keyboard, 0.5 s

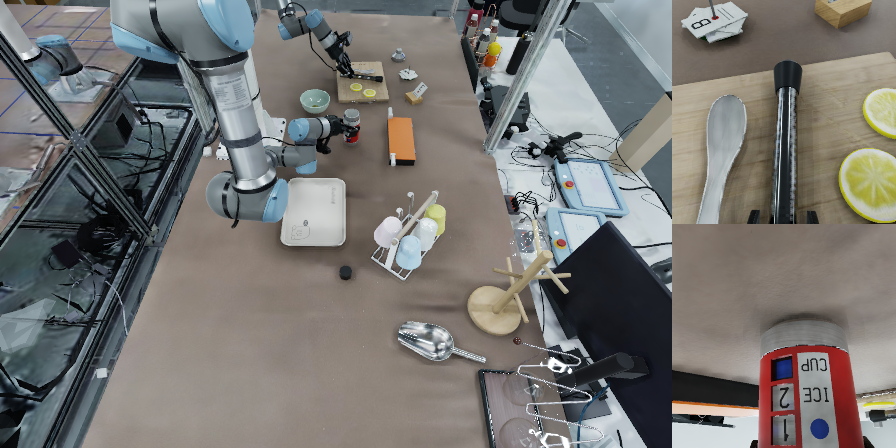R 70 916 1149, 66 43 62, -69 0 73, 68. L 80 961 1594, 58 80 -13, -22 0 -98, 35. Camera 1000, 0 81 58, 100 0 0

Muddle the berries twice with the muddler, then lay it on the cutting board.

R> x40 L> a22 r30 w5
